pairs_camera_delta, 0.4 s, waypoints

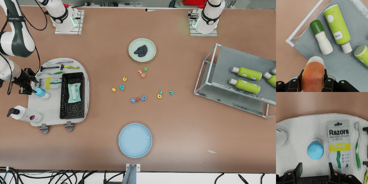R -570 -28 914, -1 33 95, 0 -95 33, 56. L 783 -193 823, -3 32 95, -93 34 -14, 39. Camera 1035, 1 -33 -95

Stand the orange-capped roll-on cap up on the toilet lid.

R: position x=+103 y=-22 z=-19 rotation rx=-0.2 ry=+10.1 rz=-2.8 grip=+1 | L: position x=-146 y=-41 z=+8 rotation rx=+2.5 ry=-4.4 rz=-13.3 grip=-39
